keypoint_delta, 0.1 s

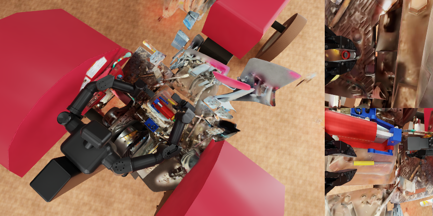R 110 1415 252, -30 92 25, 64 0 77, 33. L -199 1568 423, -15 98 14, -63 1 -78, 24. Camera 1586, 0 99 15, 100 0 0

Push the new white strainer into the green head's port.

R497491509500502490506498508 L500500500489500486511500514
